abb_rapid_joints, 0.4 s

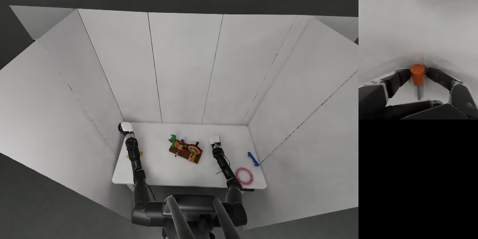R joints -28 -24 26 16 -76 12 40, 569 -270 10, 6 -26 -96, 98 22 0, 20, tips -8 129 176, -6 170 176, -9 119 109, -35 125 113, -59 129 105. L joints -36 22 20 27 120 -8 -22, 619 504 162, 23 57 -79, 94 8 33, 19, tips 7 129 179, 7 171 178, 12 121 112, 39 124 115, 64 129 106. Camera -107 55 1200, 64 -1 -77, 1 -100 1
T_ROB_R: MoveAbsJ [-27.6,-23.8,26.5,15.6,-76.5,11.7,39.5], vmax, fine, tool0;
T_ROB_R: g_MoveTo 20.0;
T_ROB_R: Set_thumb [-7.5,128.6,175.9];
T_ROB_R: Set_index [-5.6,170.4,176.0];
T_ROB_R: Set_middle [-8.9,118.8,108.6];
T_ROB_R: Set_ring [-34.6,125.1,113.1];
T_ROB_R: Set_little [-58.7,128.8,105.4];
T_ROB_L: MoveAbsJ [-36.1,21.8,19.8,27.4,120.3,-8.2,-22.4], vmax, fine, tool0;
T_ROB_L: g_MoveTo 18.6;
T_ROB_L: Set_thumb [7.0,129.5,178.9];
T_ROB_L: Set_index [7.3,171.2,177.6];
T_ROB_L: Set_middle [11.8,121.4,112.0];
T_ROB_L: Set_ring [38.9,124.4,115.2];
T_ROB_L: Set_little [64.0,129.1,105.8];

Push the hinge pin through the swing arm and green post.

T_ROB_R: MoveAbsJ [-27.2,-22.9,24.4,15.9,-77.2,10.1,39.6], vmax, fine, tool0;
T_ROB_R: g_MoveTo 0.0;
T_ROB_R: Set_thumb [-7.2,130.2,175.4];
T_ROB_R: Set_middle [-8.9,118.8,108.4];
T_ROB_R: Set_ring [-34.5,125.1,112.9];
T_ROB_L: g_MoveTo 0.0;
T_ROB_L: Set_thumb [7.1,129.0,179.1];
